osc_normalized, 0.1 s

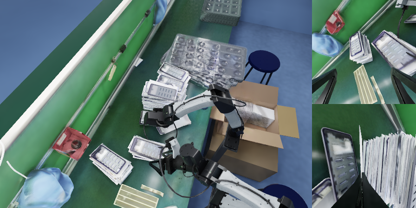R 456 -113 87, 50 -51 -70, 20 -72 67, 0. L 323 168 225, 88 3 -48, -29 -77 -57, 98. Camera 221 440 1075, 22 -52 -83, -92 -39 0

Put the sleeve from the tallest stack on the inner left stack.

[0.002, 0.009, 0.050, 0.048, -0.010, -0.041, 1.00, 0.000, 0.000, 0.000, 0.000, 0.000, 0.000, -1.00]
